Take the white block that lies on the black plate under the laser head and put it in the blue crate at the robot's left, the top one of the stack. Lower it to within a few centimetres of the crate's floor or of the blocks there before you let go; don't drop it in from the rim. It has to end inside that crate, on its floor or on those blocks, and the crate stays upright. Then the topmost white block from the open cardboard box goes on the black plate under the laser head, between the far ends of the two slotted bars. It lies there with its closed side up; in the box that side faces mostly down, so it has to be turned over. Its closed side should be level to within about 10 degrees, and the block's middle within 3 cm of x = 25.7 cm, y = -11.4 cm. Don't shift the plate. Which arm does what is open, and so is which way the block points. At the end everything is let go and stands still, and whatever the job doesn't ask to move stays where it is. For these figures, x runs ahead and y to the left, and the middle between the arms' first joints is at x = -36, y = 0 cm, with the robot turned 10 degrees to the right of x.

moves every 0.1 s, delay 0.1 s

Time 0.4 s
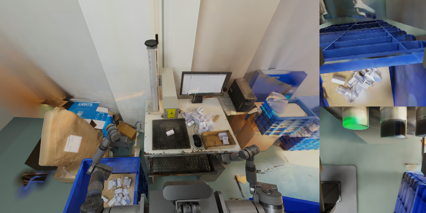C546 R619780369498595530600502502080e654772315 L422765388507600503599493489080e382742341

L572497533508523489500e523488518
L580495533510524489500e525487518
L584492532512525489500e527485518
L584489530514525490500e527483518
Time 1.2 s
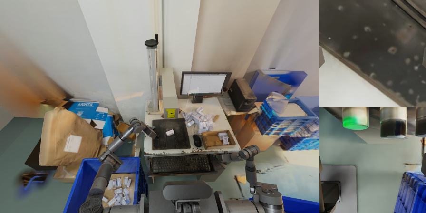C546 R619780369498595530600502502080e654772315 L487758417544587521560489421080e401730355

L550488512511514496500e520486508
L536491508509510497500e515490506
L521495504505506498500e509494503
L508499500e504498501
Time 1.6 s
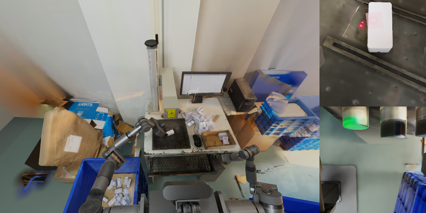C546 R619780369498595530600502502080e654772315 L505754422552581525543500410080e408725358

L503500499
hold
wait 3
L504504501500499500494
L508509502500499500494
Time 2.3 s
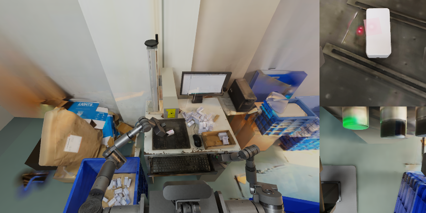C546 R619780369498595530600502502080e654772315 L507754423553581525542501409079e409725358

L510511501500500500492
L509511501500501500494e516514496
L509511502e518515496
L512511500
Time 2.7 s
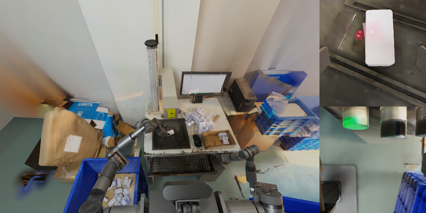C546 R619780369498595530600502502080e654772315 L510758424553581526542502409071e413728358

L508507499
L507507501499500500494
L508509502499500500494
L509511502500500500491
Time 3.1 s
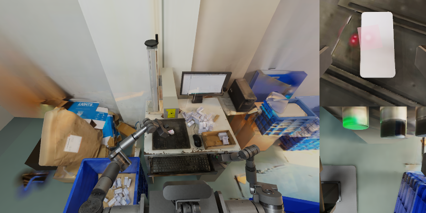C546 R619780369498595530600502502080e654772315 L513761425553581525543500409068e416730357

L510511501500500500492e511508497
L509511501e512507497
L511511501
L507507500
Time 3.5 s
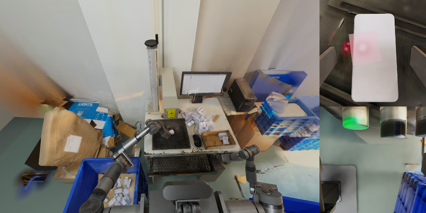C546 R619780369498595530600502502080e654772315 L516766426553581525542501409060e420732357

L502502499500500500494
L500500500500500500494
L500500500500500500487
L501500500500500500487
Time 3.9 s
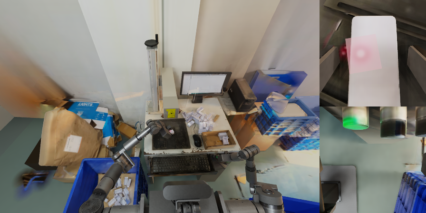C546 R619780369498595530600502502080e654772315 L518767426553581525543501410052e422733356

L501500499500500500487
L500500500500500500487
L499501500500500500487
L500500500500500500487
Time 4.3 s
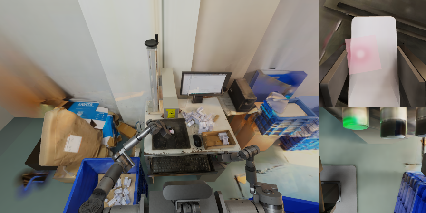C546 R619780369498595530600502502080e654772315 L518767426553581525543501409033e422733356

L501500500500500500487
L500500500500500500494
L500500500500500500494
L496489497500501500494
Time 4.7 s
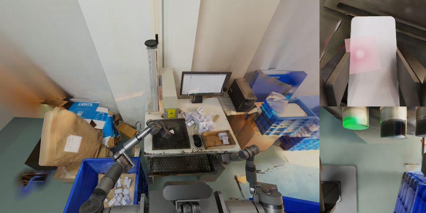C546 R619780369498595530600502502080e654772315 L518767426553581525542501409030e421732356

L493478495500501500504
L481470487500505500500
L470466478500509500500
L462466477501510500500
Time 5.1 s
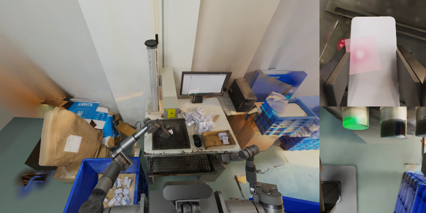C546 R619780369498595530600502502080e654772315 L513758420554581521536500407030e417730357

L461467475501511500500
L461468474500511500500
L461468474500511500500
L468474481501508500500
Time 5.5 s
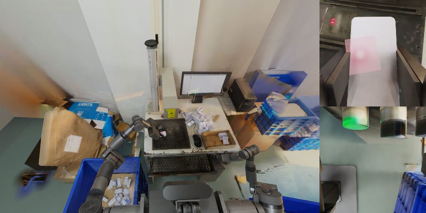C546 R619780369498595530600502502080e654772315 L500746409557581512521499402030e404726357

L476480486501506499500e488498497
L488490494500503500500e497502498
L498497500
hold
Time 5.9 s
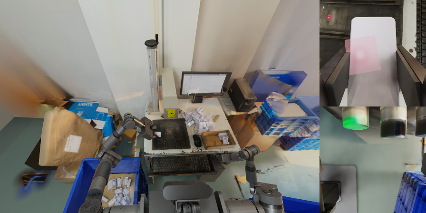C546 R619780369498595530600502502080e654772315 L490737402558581507512500401030e398724356

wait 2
L496502498499500499500e497504498
L485507494496499498500e490512493
L470515489492498496500e481523486
L456522484489497495500e471532477
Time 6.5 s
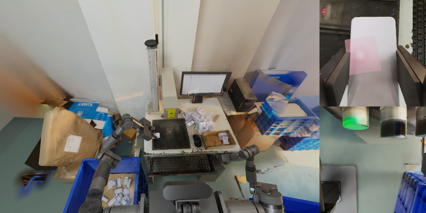C546 R619780369498595530600502502080e654772315 L485739400560580504512495401030e395728353

L443528477487496494500e464537469
L432531470486495494500e458541459
L425532462486494495500e456540450
L420531454487494495500e454537442
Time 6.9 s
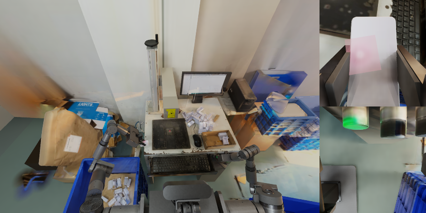C546 R619780369498595530600502502080e654772315 L465748390566575494515478404030e383741342

L418529447489495497500e453530436
L419526439490496500500e455522433
L423520435492497503500e458513433
L430515434494498505500e461504435
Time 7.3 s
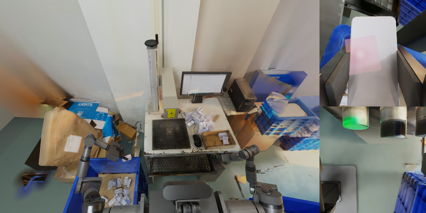C546 R619780369498595530600502502080e654772315 L429759362571569485519460410030e363754313

L439510436495500507500e466497440
L447506439496501508500e470491447
L457502447497502508500e476488455
L467500456497502508500e481488466
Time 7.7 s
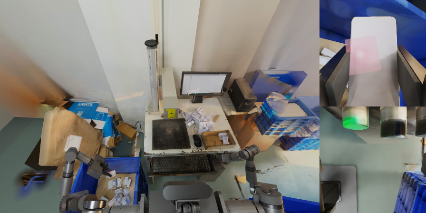C546 R619780369498595530600502502080e654772315 L406762335564574479522457413030e350753290

L476498468498502506500e487489476
L486499481499502504500e492493486
L495500493e497497495
hold
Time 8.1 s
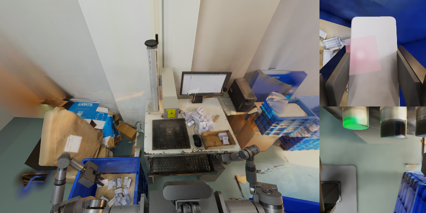C546 R619780369498595530600502502080e654772315 L397762323558578475522456413030e346749280

hold
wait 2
L500502502500499500500e500501499
L501508506500497500500e500501497
L501517512500495501500e500502494
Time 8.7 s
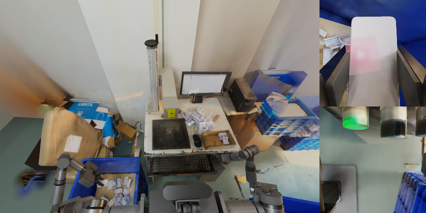C546 R619780369498595530600502502080e654772315 L397763324557578476523456413030e345749280

L500527517500494502500e500502492
L497536519500493503500e500502490
L494545520501492505500e500503487
L490553520502492507500e500503486
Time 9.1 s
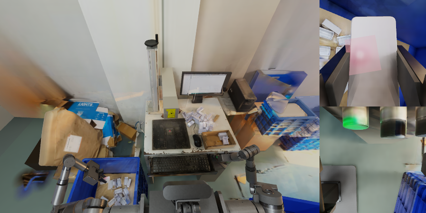C546 R619780369498595530600502502080e654772315 L396773331557580482532459415030e345750277

L485560517503494509500e500503485
L479565514504496512500e500503484
L475567508504498513500e500502484
L472567503504501514500e500502483
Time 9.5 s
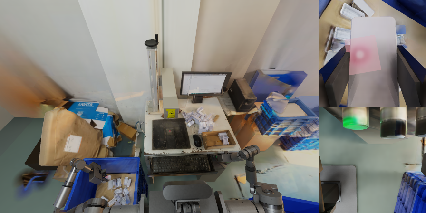C546 R619780369498595530600502502080e654772315 L387801341543590494546472416031e346751270

L470564497504504515500e500502483
L469560494505507515500e501501483
L473553490505509513500e501501483
L476546488504509512500e501501484
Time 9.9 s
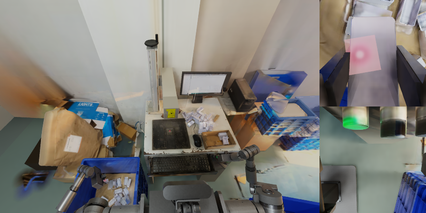C546 R619780369498595530600502502080e654772315 L375824342524597500545488412031e346752264

L480538488503509510500e501500487
L485530489502509508500e500500490
L490521491501507506500e500500492
L495512494501504503500e500500495
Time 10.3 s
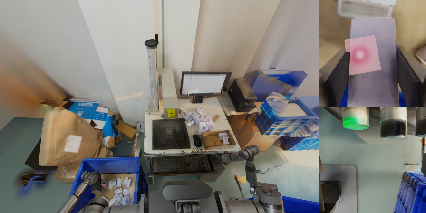C546 R619780369498595530600502502080e654772315 L366842338507600503533501405031e346752258

L499505497e500500497
L500501498
hold
hold
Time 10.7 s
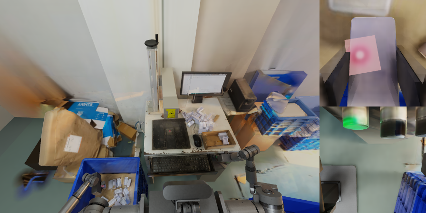C546 R619780369498595530600502502080e654772315 L365844337506600504530502405031e347752257

hold
L500507500
L500512500
L500514499
L500514500
L501508500
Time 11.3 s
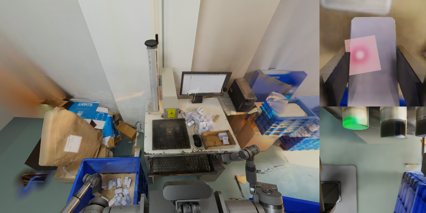C546 R619780369498595530600502502080e654772315 L365848337506600503530502405031e347754257

L501502500500500500524
L500500500500500500524
L500500500500500500509
hold
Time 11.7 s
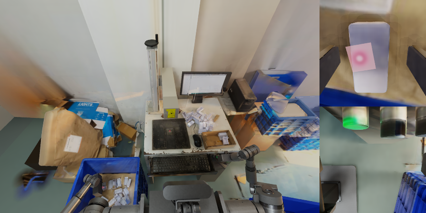C546 R619780369498595530600502502080e654772315 L365850337506600503530501405054e348754258

hold
hold
L500492500
L500483500
L502468501500501499500
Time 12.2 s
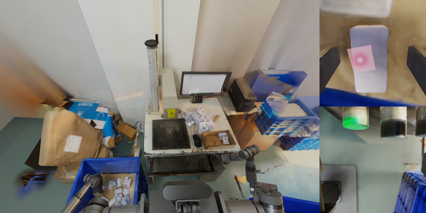C546 R619780369498595530600502502080e654772315 L365849337506600503530501405054e348754258

L505455501500501498500
L513451505502504494508
L522451507502507490508
L526452507502508488509
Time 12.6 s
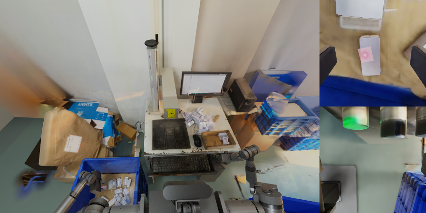C546 R619780369498595530600502502080e654772315 L371830337514599504526500403061e343747257

L527453508503508487508e495492505
L528453508503508486510e497495507
L530453510503508486508
L531454512502506486505
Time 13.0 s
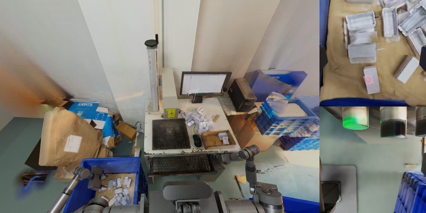C546 R619780369498595530600502502080e654772315 L384810340536593503513498401076e340743260

L532455513502505485500
L534457515502504484500
L536459516502502484500
L537459516502502484500
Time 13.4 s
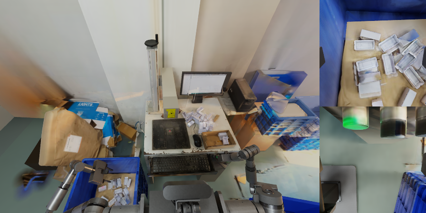C546 R619780369498595530600502502080e654772315 L399791345557582503506499400080e339742267

L537459516501502483500
L536460516501502483500
L535461515501502484500
L525472511501501489500
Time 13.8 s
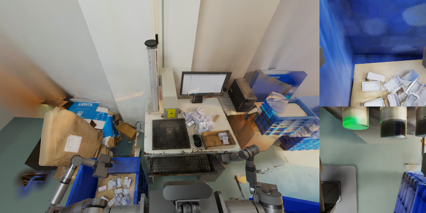C546 R619780369498595530600502502080e654772315 L415774351576565501502499400080e341744275

L516482507501501493500
L508492503500501497500
L502498502
hold
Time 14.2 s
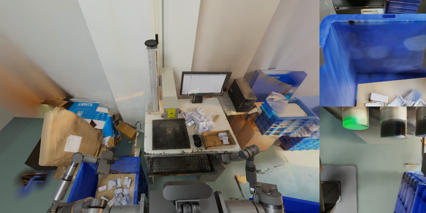C546 R619780369498595530600502502080e654772315 L421767353581558501501500400080e342746279

hold
hold
R500491501
R501483501
R501466504501501500500
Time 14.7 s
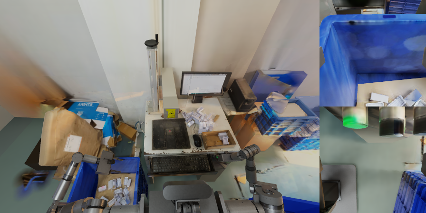C546 R620779368498595530600501502080e653771316 L421767354581558501501500400080e342745279

R501453506501502500500e526453546
R501448513502502500500e541437546
R513449517502503497500
R513456528502503498488
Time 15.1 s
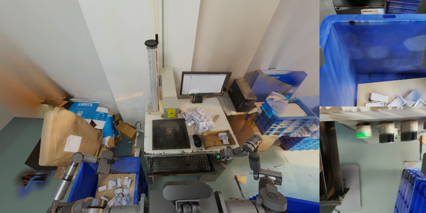C546 R620760371498596529600502499080e661753333 L421767354581558501501500400080e342745279

R513464537501502499488e513459523
R514469539500502499487e512462518
R517470541501503498490
R511478530501503500493
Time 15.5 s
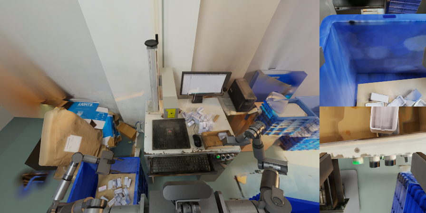C546 R625746386501595530600500496062e666737343 L421767354581558501501500400080e342745279

R507485519500502500495
R504492510
R498498503
hold
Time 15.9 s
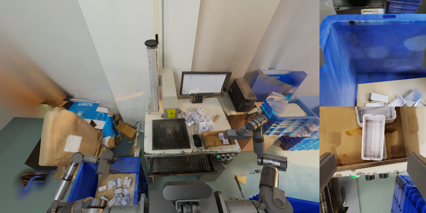C546 R628741393502595530600500494057e664733347 L421767354581558501501500400080e342745279

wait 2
R500505502500501500494
R501511504500502500494
R501513504
R502514504500502500500
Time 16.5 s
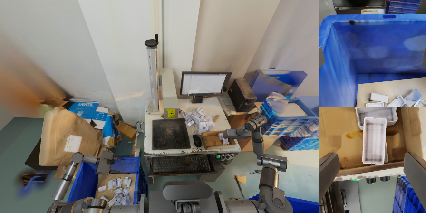C546 R627743395502595531600500493051e664734346 L421767354581558501501500400080e342745279

R502514504
R501515503499502500500
R501514503499503500500
R501510503
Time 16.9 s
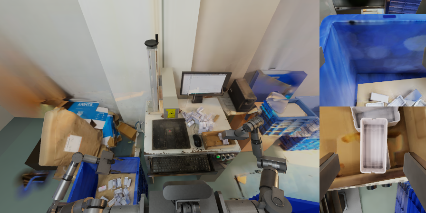C546 R628748397503595531599500490051e665737344 L421767354581558501501500400080e342745279

R501511503
R501513503
R501514503
R501514503
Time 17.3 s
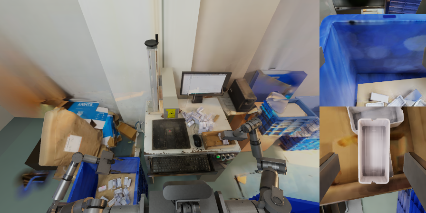C546 R628753398503595531599500489051e665740342 L421767354581558501501500400080e342745279

R501514503
R502514503e496512494
R502514503e495512495
R499513503
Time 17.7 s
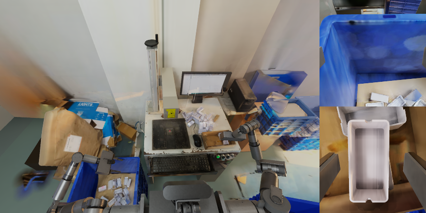C546 R629759400504595531599500488051e665743340 L421767354581558501501500400080e342745279

R500507501
R500502500500500500494
R500501500500500500494
R500501500500500500487
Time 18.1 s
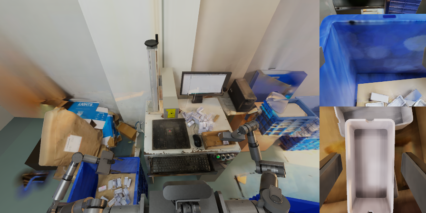C546 R629761401503595531599500488047e665745339 L421767354581558501501500400080e342745279

R500500500500500500487
R500500500500500500487
R500500500500500500487
R500500500500500500487
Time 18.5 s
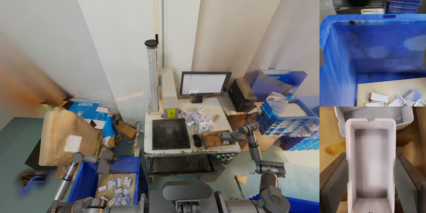C546 R629761401503595531599500488031e665745339 L421767354581558501501500400080e342745279

R500500500500500500494
R500500500500500500494
R500479500500500500494
R500458500500500500504
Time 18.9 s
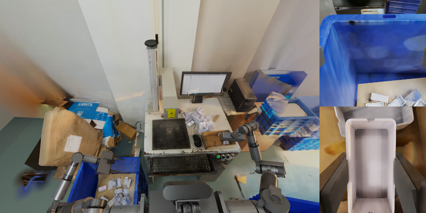C546 R629761401503595531599500488030e665745339 L421767354581558501501500400080e342745279

R499469503
R499490503
hold
hold
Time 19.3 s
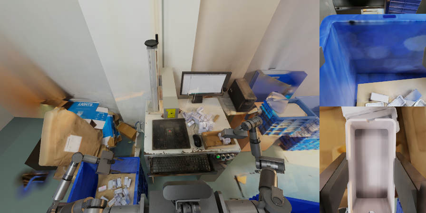C546 R629751401504595531599500488030e663739344 L421767354581558501501500400080e342745279

R492495498500500504500
R485491497501500508500
R477486496502499514500
R470483493501499518500
R468482493501499518500
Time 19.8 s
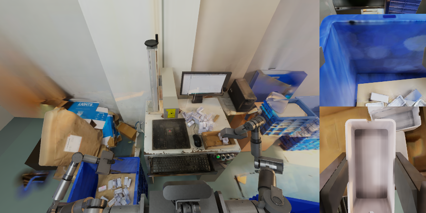C546 R621746399488594532598516489031e660740345 L421767354581558501501500400080e342745279

R468482494502498518500
R468482493501498519500
R467482492501499519500
R467481493502499519500e493509497
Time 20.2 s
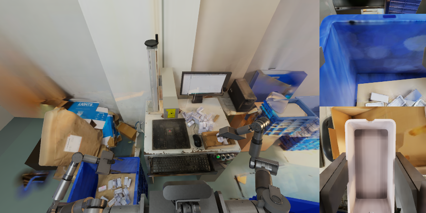C546 R609739396465588532592539491031e655743346 L421767354581558501501500400080e342745279

R468481493501498518500e495509495
R471483493501499517500
R468481493501499519500
R468482492501498519500
